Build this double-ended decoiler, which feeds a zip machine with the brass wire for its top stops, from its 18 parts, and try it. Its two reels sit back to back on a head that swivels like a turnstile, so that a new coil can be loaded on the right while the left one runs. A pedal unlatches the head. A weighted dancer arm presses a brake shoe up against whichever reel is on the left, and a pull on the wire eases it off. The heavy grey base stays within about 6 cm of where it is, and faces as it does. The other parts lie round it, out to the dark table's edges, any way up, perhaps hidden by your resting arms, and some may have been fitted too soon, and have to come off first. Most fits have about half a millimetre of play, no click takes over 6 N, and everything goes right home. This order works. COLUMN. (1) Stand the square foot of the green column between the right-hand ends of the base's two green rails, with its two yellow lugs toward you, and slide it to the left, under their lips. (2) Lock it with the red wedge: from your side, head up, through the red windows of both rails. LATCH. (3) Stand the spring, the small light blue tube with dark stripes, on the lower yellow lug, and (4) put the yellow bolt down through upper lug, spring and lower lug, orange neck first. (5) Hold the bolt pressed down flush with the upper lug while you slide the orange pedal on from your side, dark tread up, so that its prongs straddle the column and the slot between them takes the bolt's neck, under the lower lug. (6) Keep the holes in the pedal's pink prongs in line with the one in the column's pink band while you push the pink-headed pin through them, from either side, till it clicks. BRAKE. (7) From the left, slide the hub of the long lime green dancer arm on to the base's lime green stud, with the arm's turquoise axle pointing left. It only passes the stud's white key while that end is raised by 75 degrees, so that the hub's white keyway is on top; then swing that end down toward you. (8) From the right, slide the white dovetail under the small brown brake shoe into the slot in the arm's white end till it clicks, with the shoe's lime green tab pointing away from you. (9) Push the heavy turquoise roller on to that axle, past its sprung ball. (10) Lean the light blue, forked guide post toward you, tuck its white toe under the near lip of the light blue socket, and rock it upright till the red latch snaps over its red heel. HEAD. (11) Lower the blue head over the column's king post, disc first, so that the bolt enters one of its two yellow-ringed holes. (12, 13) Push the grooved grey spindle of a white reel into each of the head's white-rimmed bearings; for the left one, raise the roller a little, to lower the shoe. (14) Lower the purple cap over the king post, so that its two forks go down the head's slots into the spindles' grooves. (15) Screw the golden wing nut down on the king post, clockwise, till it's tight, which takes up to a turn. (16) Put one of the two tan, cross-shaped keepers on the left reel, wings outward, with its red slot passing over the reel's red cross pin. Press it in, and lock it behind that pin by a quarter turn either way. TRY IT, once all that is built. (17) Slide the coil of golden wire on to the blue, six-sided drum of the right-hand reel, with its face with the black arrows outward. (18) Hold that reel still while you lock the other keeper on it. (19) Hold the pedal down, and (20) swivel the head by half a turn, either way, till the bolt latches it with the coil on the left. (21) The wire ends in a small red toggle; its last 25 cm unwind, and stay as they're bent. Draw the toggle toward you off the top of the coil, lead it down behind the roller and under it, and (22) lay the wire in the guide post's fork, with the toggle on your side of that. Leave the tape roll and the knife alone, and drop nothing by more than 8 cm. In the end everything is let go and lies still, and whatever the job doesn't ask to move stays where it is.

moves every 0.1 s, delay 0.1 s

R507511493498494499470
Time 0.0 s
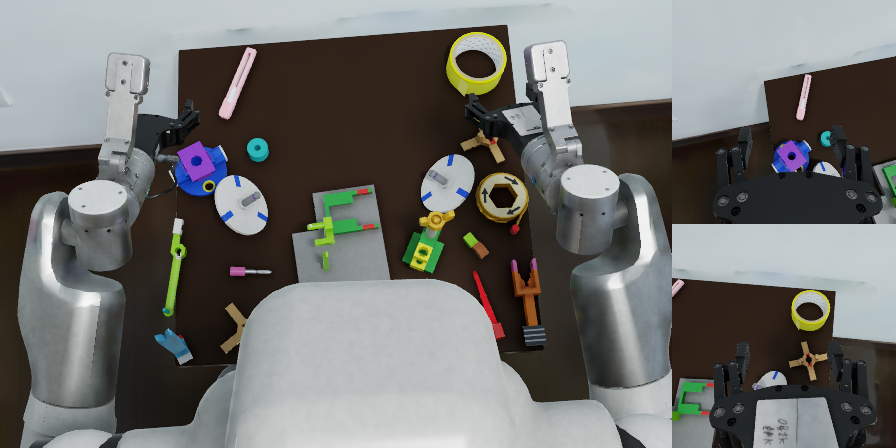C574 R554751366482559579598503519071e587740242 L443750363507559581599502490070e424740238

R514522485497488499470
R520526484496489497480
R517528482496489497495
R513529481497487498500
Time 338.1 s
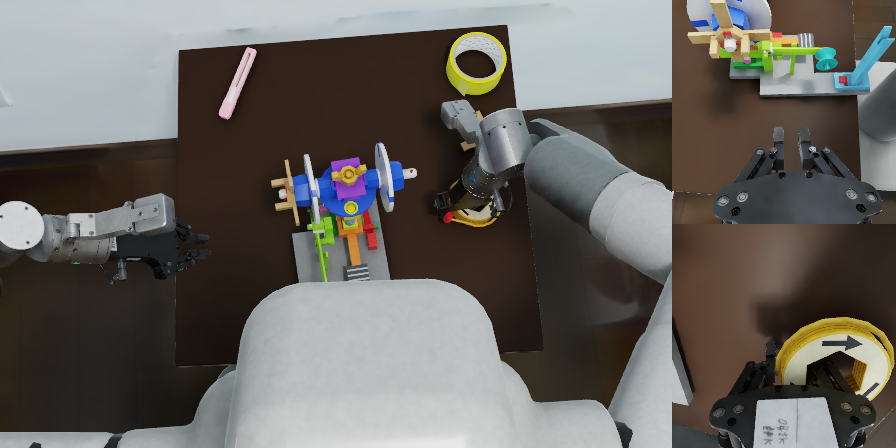C574 R546822348483599497596517522023e595712298 L455778322578561511514500401013e381698249

R500500500500500500512
hold
hold
hold
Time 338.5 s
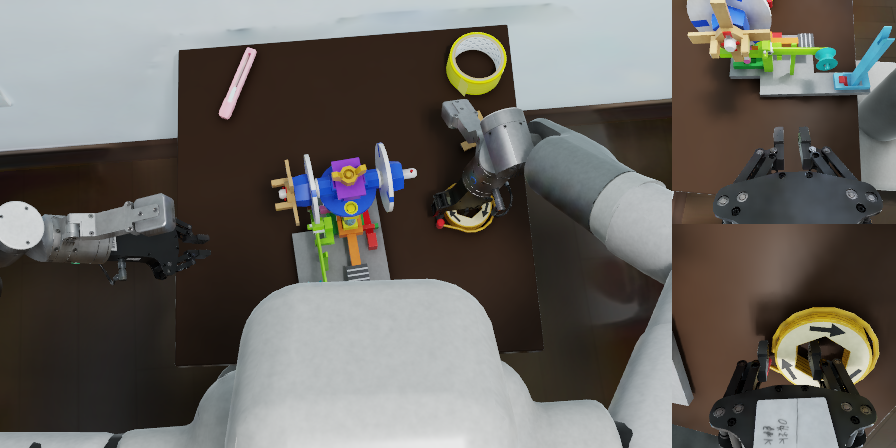C574 R547822348483599497596517522036e596711298 L455778322578561511514500401013e381698249

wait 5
R500492501
R501483502
R503470502501497500500
R504462501502494499500
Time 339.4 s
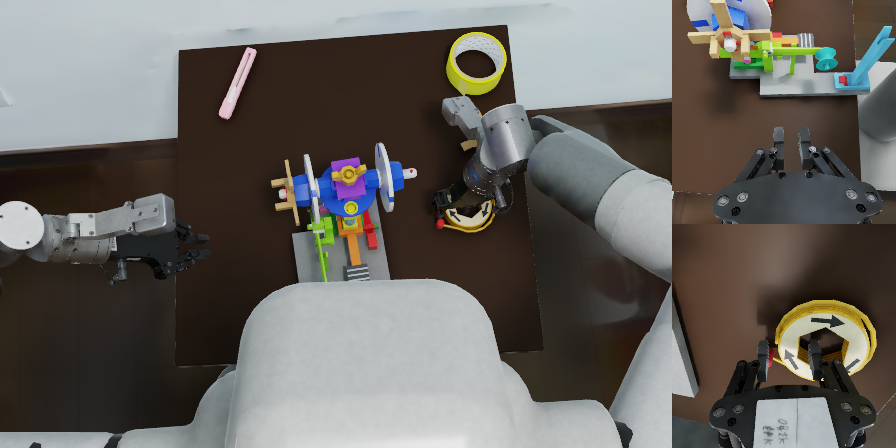C574 R547818348484599497596517522036e598709298 L455778322578561511514500401013e381698249

R503468500504489498500
R501477498506484497500e512478504
R501481493505482496495e509477505
R503481494505481495495
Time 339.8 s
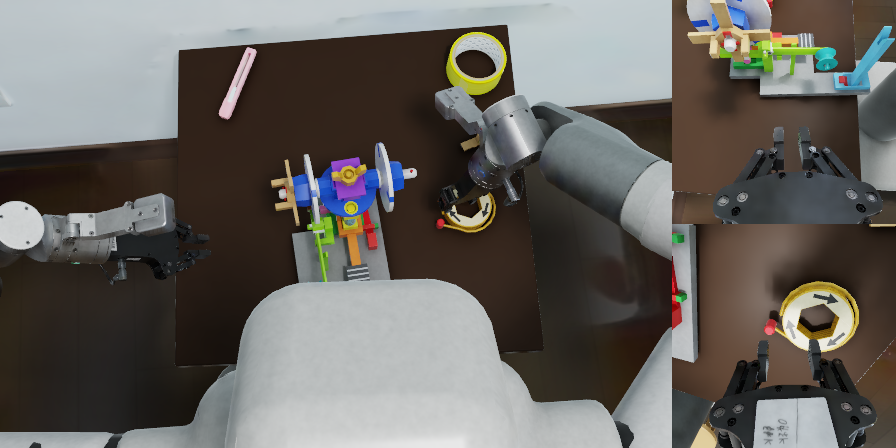C574 R547806347487599500591512540035e604702297 L455778322578561511514500401013e381698249

R502481494504482495500
R501482493503482495500
R501482494504482496500e504476506
R502482493504482496500e504473507
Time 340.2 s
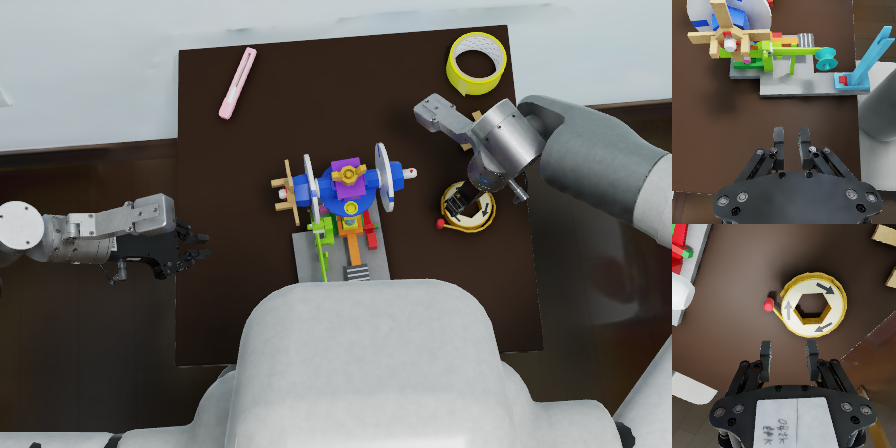C574 R548799344493600503577503564032e606695299 L455778322578561511514500401013e381698249

R505481494503482494500
R503481492503482494500
R502482492503482494500
R503483490502482494500e498471508
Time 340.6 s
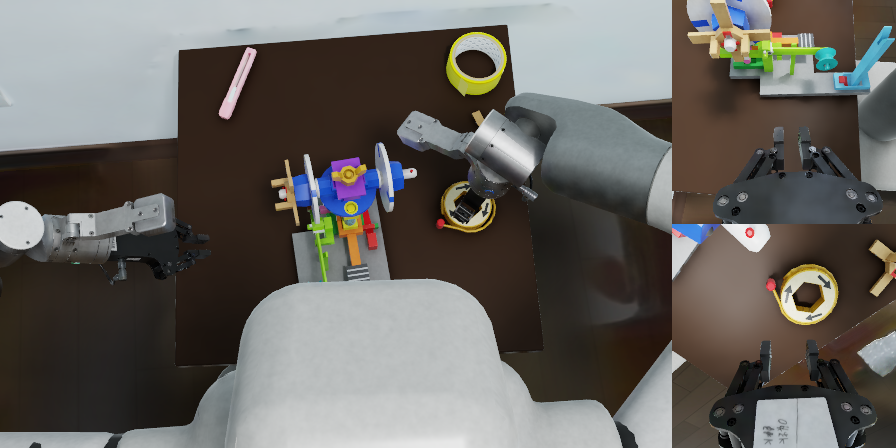C574 R549792341499600508557494582032e608686301 L455778322578561511514500401013e381698249

R504486489502482494500e496468509
R506487490502482494500
R506497488501482494500
R506505488501482494500
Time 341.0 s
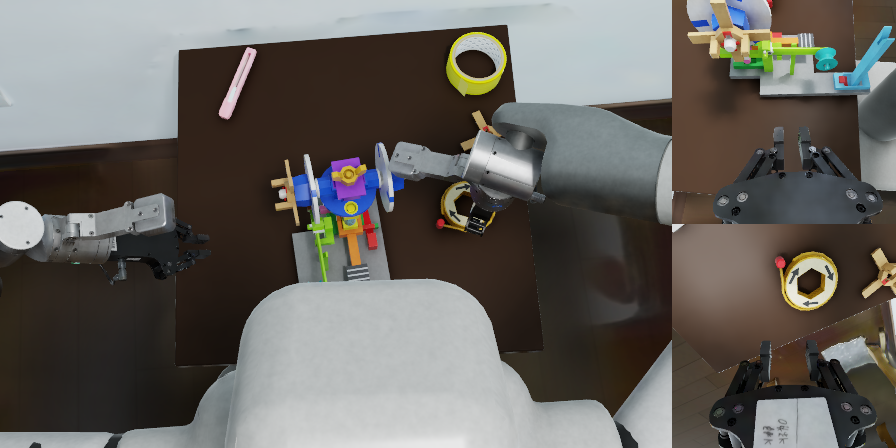C574 R551787337505599511533488593032e606676303 L455778322578561511514500401013e381698249

R505513490501482493500e485489513
R505516494501482493500e481492515
R505518497500482492500
R505519499500483492500
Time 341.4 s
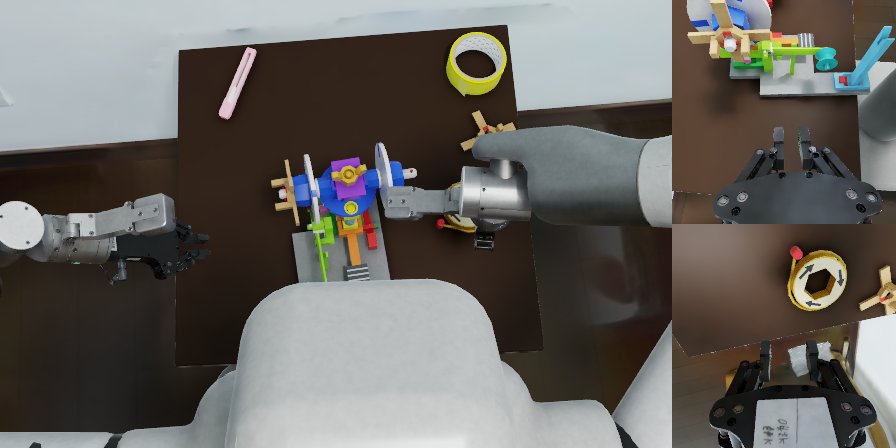C574 R553793333512598515503484599032e600673308 L455778322578561511514500401013e381698249

R503519501500483493500
R504519501499483493500e484509510
R504519503499482492500e484513508
R503521502498483492500
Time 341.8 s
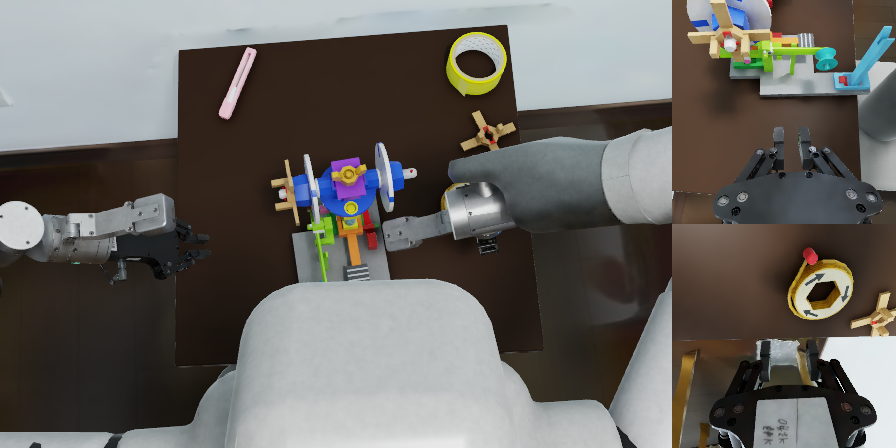C574 R554799335517597519479484597032e593674312 L455778322578561511514500401013e381698249

R502520504498483492500
R503519506498483492500e480512508
R503511503499490495500e495513501
R502510503499493496500
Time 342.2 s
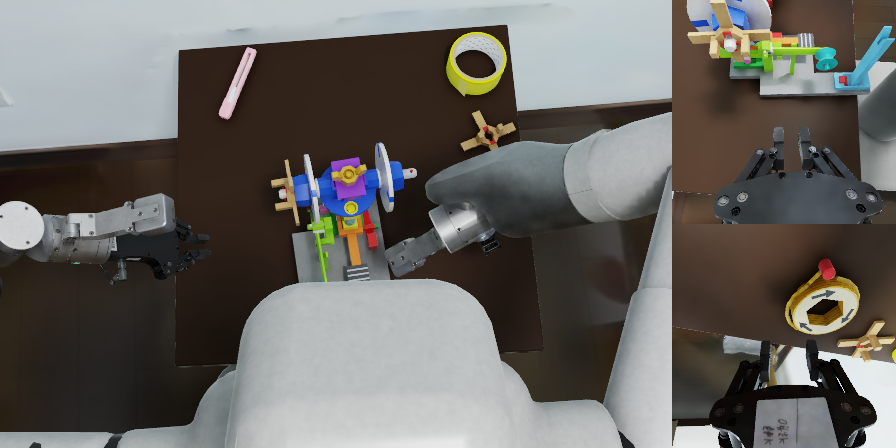C574 R555806337522595522455490589032e584677316 L455778322578561511514500401013e381698249

R500509507499490495500
R501509507498490495500
R501506503499494497500e503512498
R501504505500495497500e508513496
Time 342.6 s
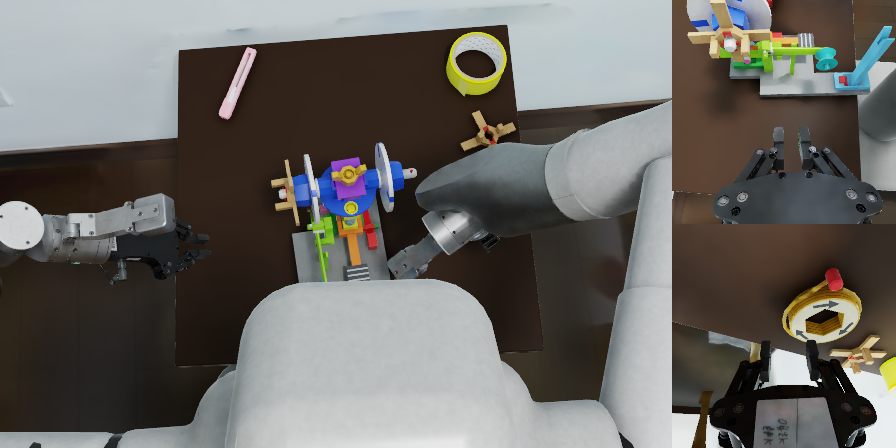C574 R556809339525594524444494582032e580679317 L455778322578561511514500401013e381698249

R500505502498496498500
R499504506499494497500
R501503508500494496500
R501503508499493497500e502509498
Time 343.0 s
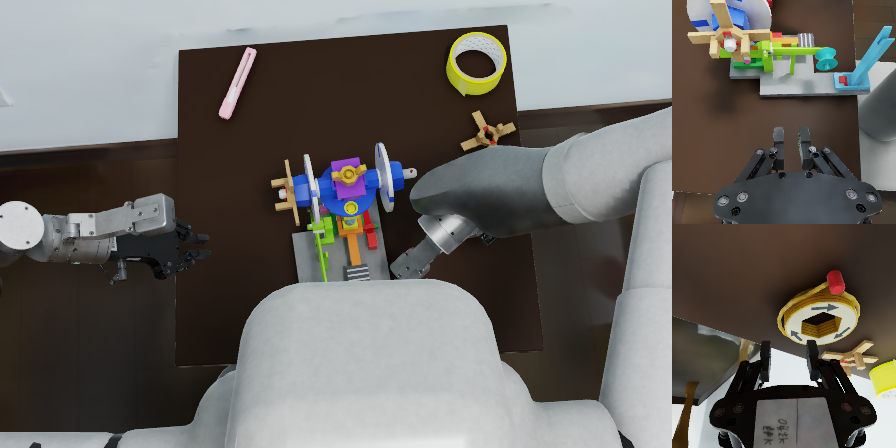C574 R556811341527593524437498578032e580682317 L455778322578561511514500401013e381698249

R501502506499496498500e510511495
R500503499
R498502499
R500500500
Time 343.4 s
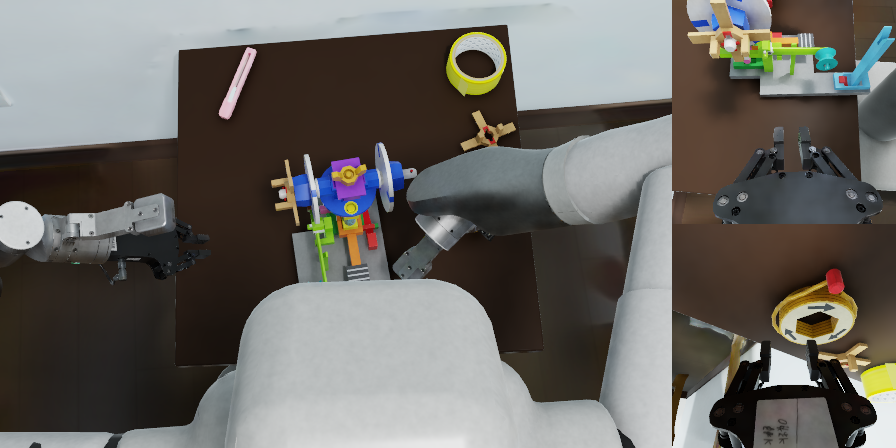C574 R556811343529593525434500575032e581685316 L455778322578561511514500401013e381698249

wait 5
R502508501500501500500
R504514502501503500500
R504515502
R502512502500502500500e507519493
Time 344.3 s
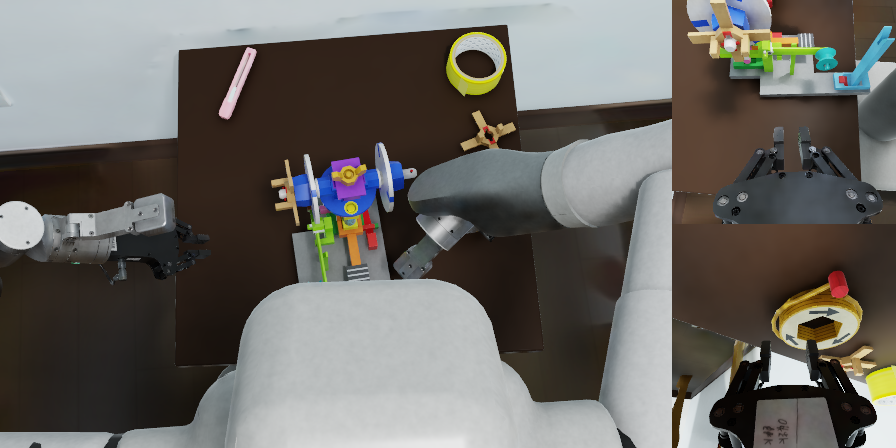C574 R557814344529592525436500577032e581688315 L455778322578561511514500401013e381698249

R501509502e509519491
R501507499499503500500
R501506500
R501506502e505510495
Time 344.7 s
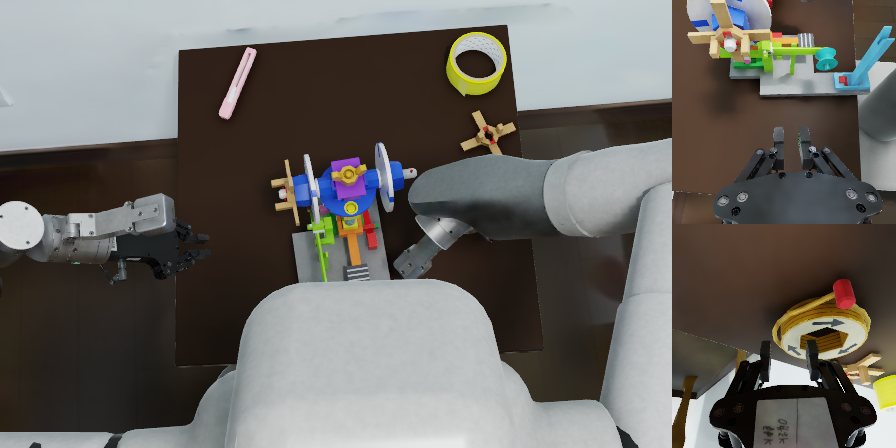C574 R558818345531592524438500578032e584694313 L455778322578561511514500401013e381698249

R501507501e507512493
R502508499
R501505500
R501502501500501500475
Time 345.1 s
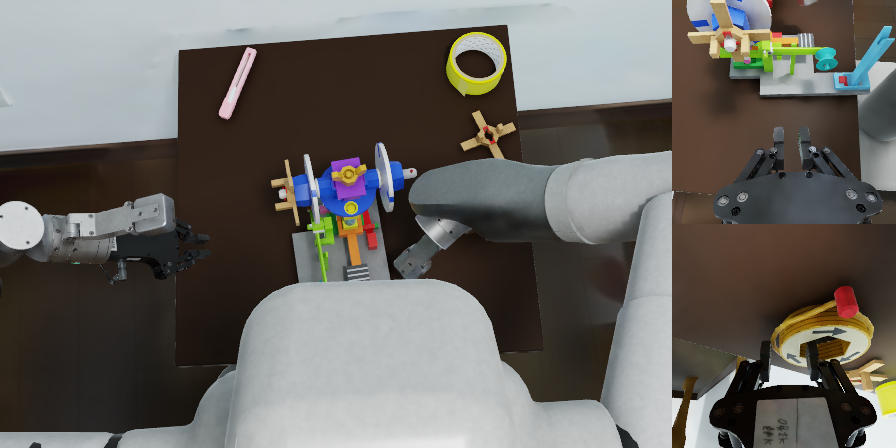C574 R559820345531592524438501578032e585697312 L455778322578561511514500401013e381698249

R499500501500500501475
R499500501500500501485
R499500500500500500490
R499500500500500500490
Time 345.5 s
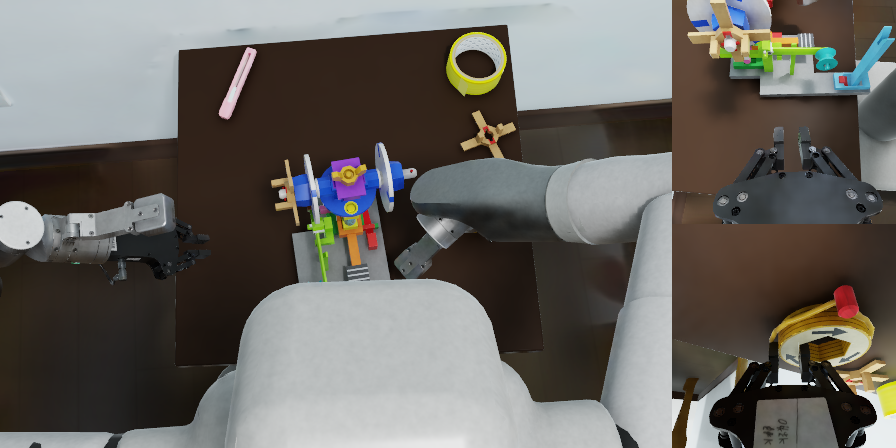C574 R559820345530592524438500578018e585697311 L455778322578561511514500401013e381698249

R500500500500500500490
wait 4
R498491501500500505490
R495481501499500511490
R493479504499500516490
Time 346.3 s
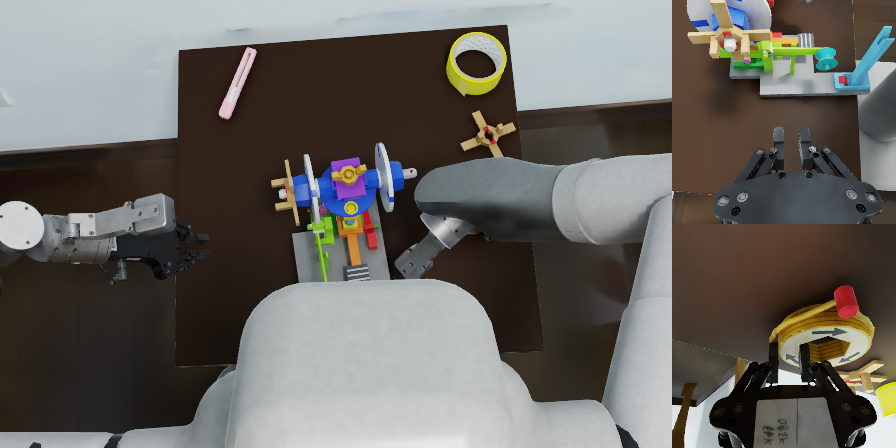C574 R558819344526594523438498578018e588695310 L455778322578561511514500401013e381698249

R491483505499500518490
R493486503499501519490
R492485504499501519490e531493479
R493485504499501518490
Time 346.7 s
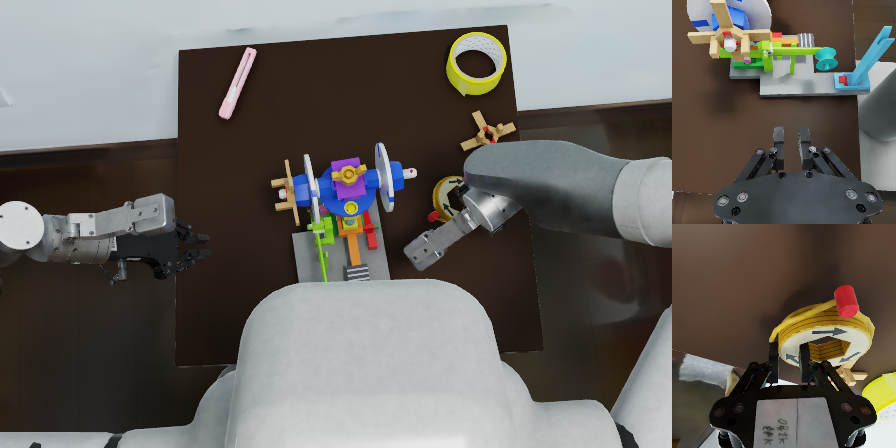C574 R554811345496598519440483578018e602690304 L455778322578561511514500401013e381698249

R492486503499501519490
R493487501498500519490
R494487503498501518490
R494487504498501518490
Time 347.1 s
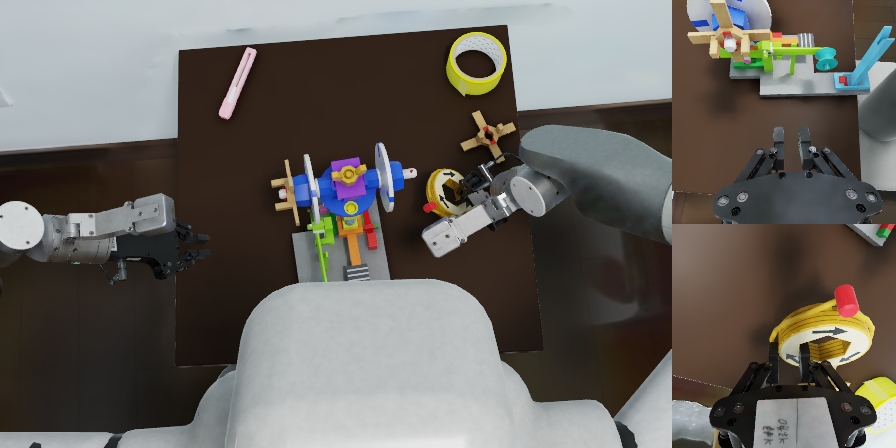C574 R549806345472595516446471579018e610688297 L455778322578561511514500401013e381698249

R494488503498500518490
R495489503498501518490
R495489503498501518490
R495489503497500517490
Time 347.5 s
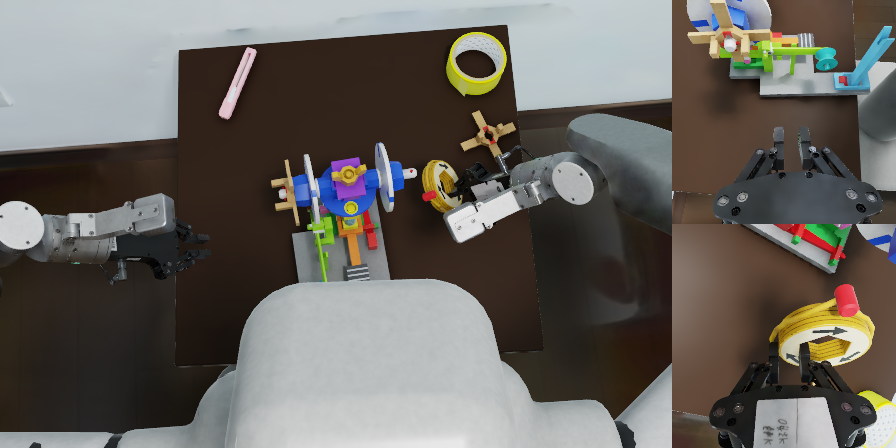C574 R545801346447584512456460581018e614689293 L455778322578561511514500401013e381698249

R494489503497500517490
R493488503498500518490
R493489502497500518490
R494490502497500518490
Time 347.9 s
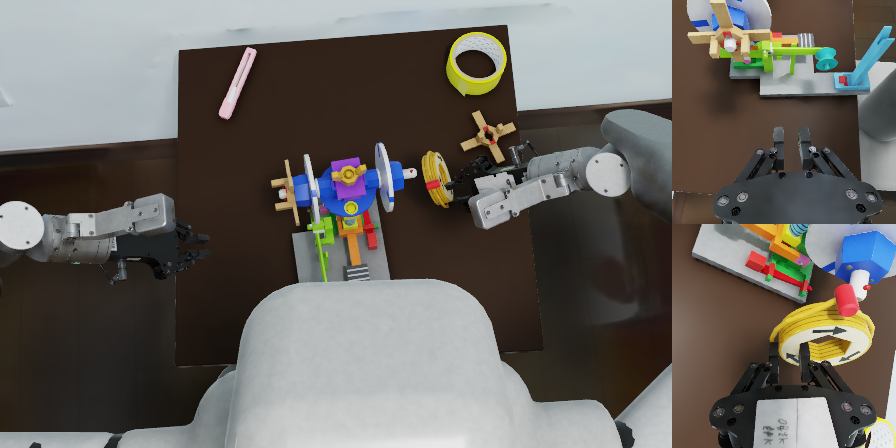C574 R542795347426567508467454583018e613693293 L455778322578561511514500401013e381698249

R493490502498500518490
R493491501497500517490
R492491501497499517490
R493497501498499511490
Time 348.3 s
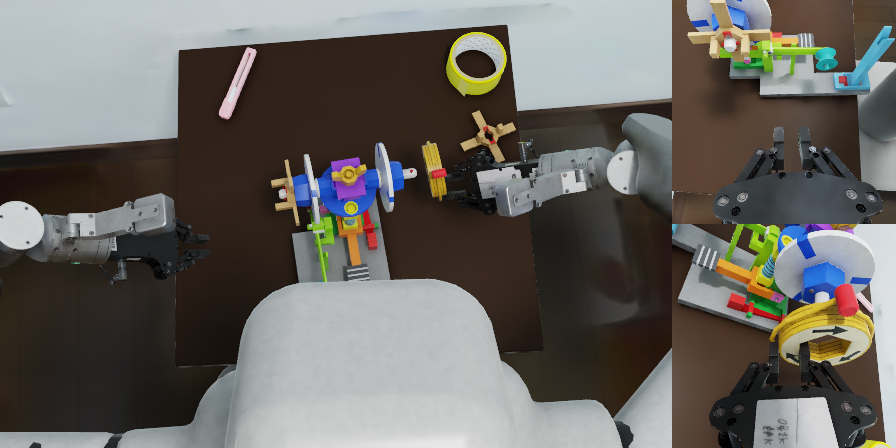C574 R538788347409541504482451585018e608701294 L455778322578561511514500401013e381698249

R493503499499500505490
R492502498499500504490
R492501499499499504490
R493501499
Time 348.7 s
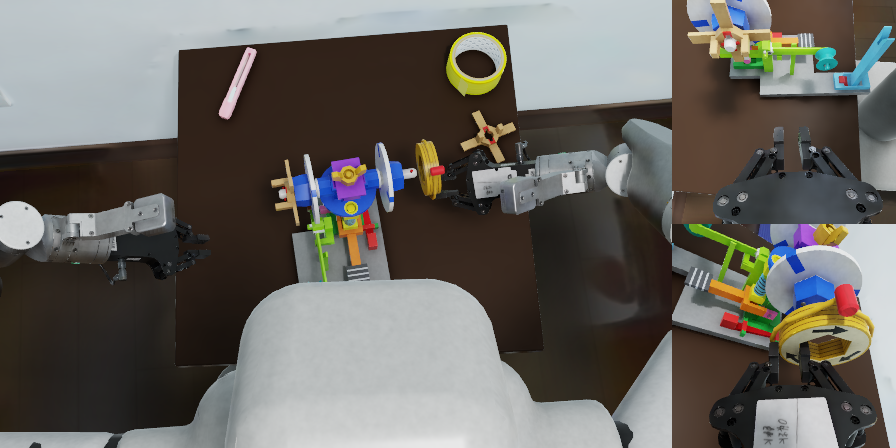C574 R536788347406535503485451586018e604705295 L455778322578561511514500401013e381698249

R496501499e499507495
R498501499e501506494
hold
hold
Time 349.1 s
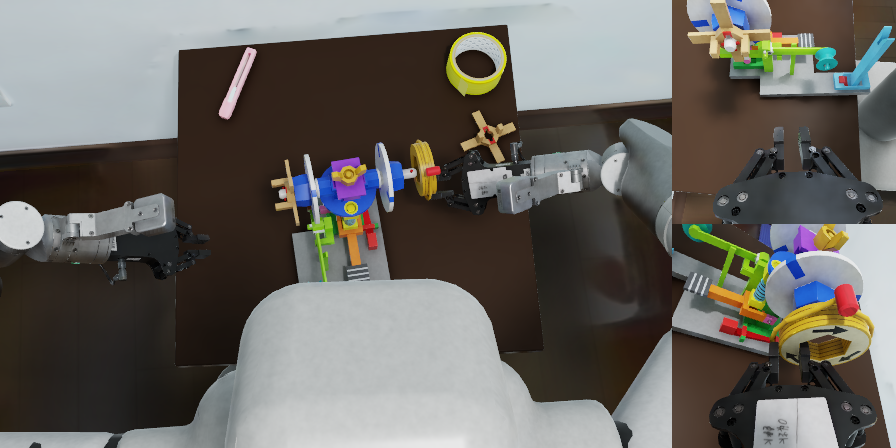C574 R535788347406534503485451586018e603708295 L455778322578561511514500401013e381698249

hold
hold
R498502499500501502490
R495503498499502503490
R493504497498502503490
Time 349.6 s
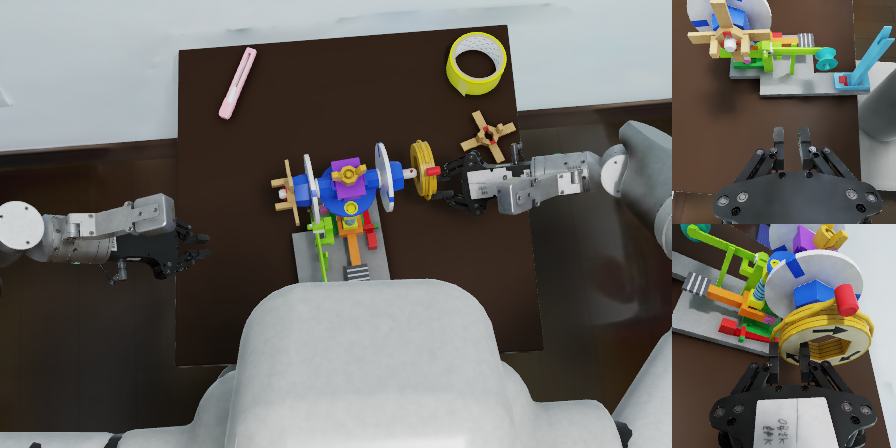C574 R534789347406533503486451586018e602708294 L455778322578561511514500401013e381698249

R494503499
R494501499
R493499500e501505494
R494499500e502506493
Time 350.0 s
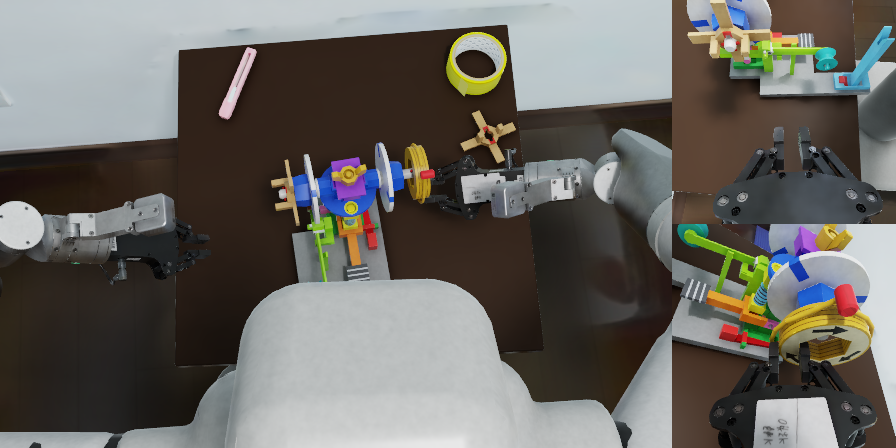C574 R532790346405532504488452587018e601710294 L455778322578561511514500401013e381698249

R494498500
R493499499
R494498499
R495499499
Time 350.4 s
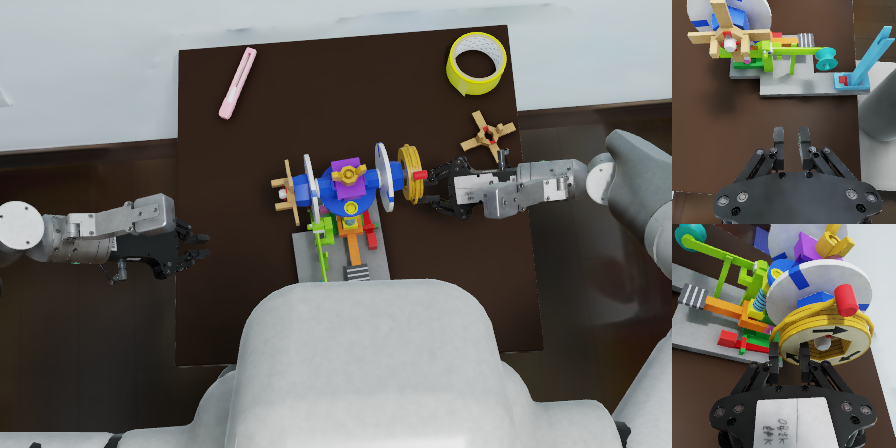C574 R529790346405531504488452587018e602711292 L455778322578561511514500401013e381698249

R495499499
R494499499
R494499499e501505495
R494499499e501506494
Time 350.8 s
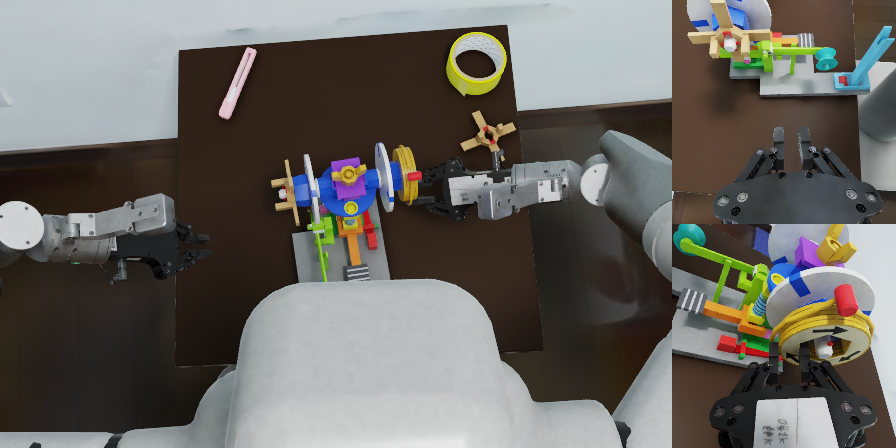C574 R528790346405531504488452587018e602711292 L455778322578561511514500401013e381698249

R494498500
R494499499
R494499499
R496499499
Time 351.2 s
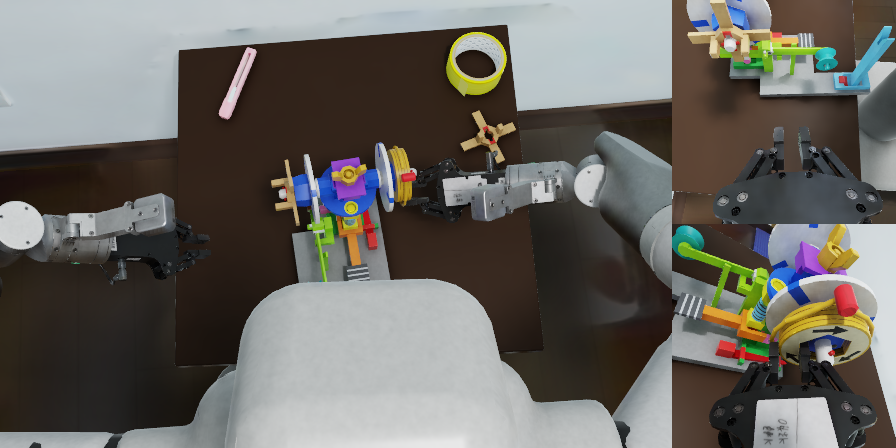C574 R525790345405531504488452587018e602713291 L455778322578561511514500401013e381698249

R498499500
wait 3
R498499500
hold
hold
R499499500500500498490
R499499500500500495490
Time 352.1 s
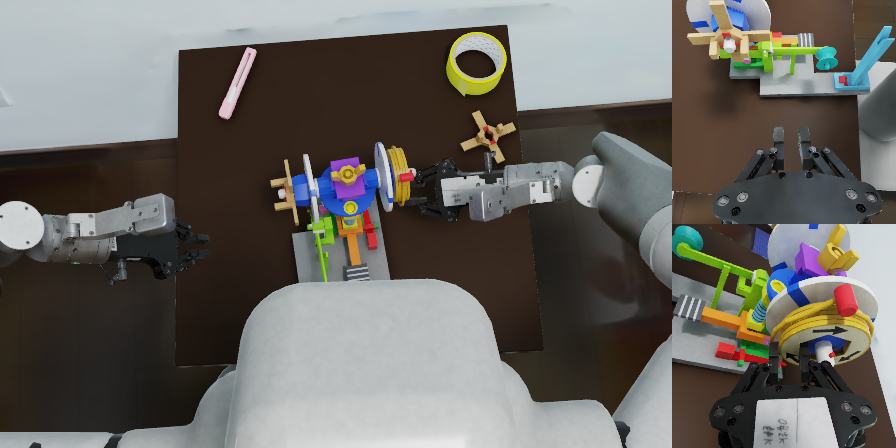C574 R525790345405532505488452587018e603712291 L455778322578561511514500401013e381698249

R500499499500500494490
R501499499501499494490
R500500499501499497514
R500500499500500499509
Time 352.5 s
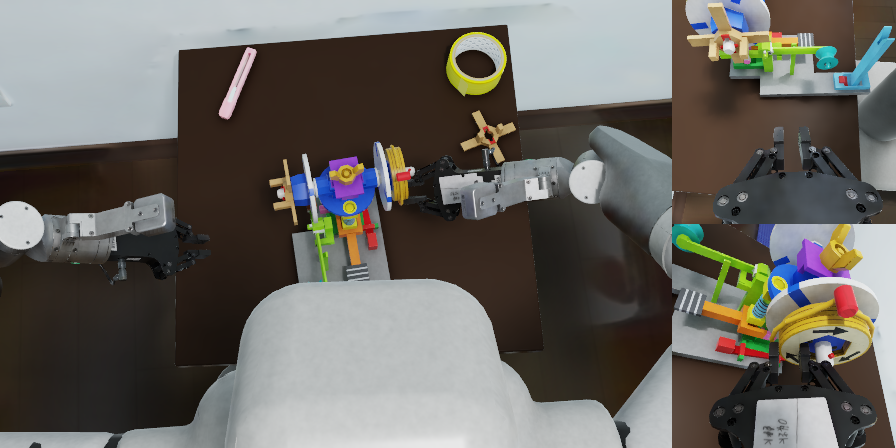C574 R525789346408538505485452587018e606709290 L455778322578561511514500401013e381698249

R500500499500500500507
hold
hold
hold
